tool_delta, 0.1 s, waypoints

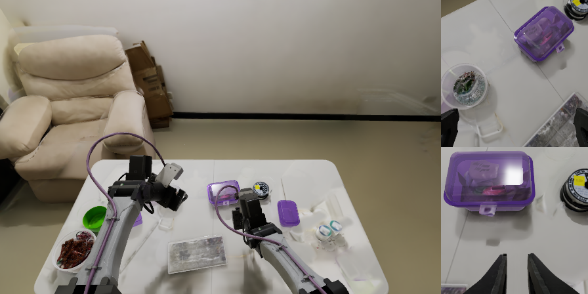R 83 782 402, -13 71 69, 98 1 18, 16. L -158 672 419, 38 78 50, 83 -5 -55, 90. Camera 911, 0 73 68, 100 0 0

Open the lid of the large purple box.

R509493518500513499497 L511507516497504504500
